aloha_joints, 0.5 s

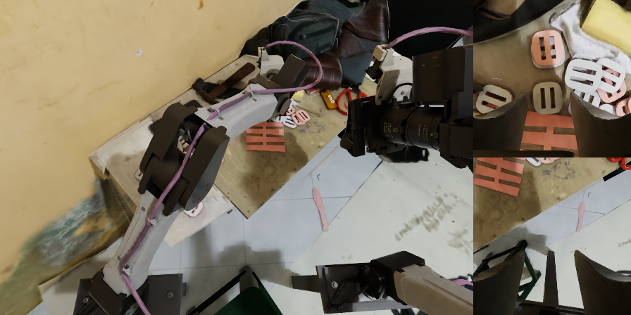R joints 11 64 64 -51 1 0, 268 -219 200, 62 10 -78, 18 -98 1, 61. L joints -41 140 115 -28 -28 -34, 481 -67 31, 71 1 -71, 2 -100 2, 51. Camera 25 56 619, 44 -5 -89, -5 -100 3
[-0.716, 2.435, 1.999, -0.493, -0.487, -0.585, 0.59, 0.198, 1.111, 1.116, -0.897, 0.020, 0.005, 0.70]

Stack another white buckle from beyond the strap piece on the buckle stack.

[-0.715, 2.458, 1.991, -0.493, -0.487, -0.583, 0.59, 0.198, 1.111, 1.116, -0.897, 0.020, 0.005, 0.70]
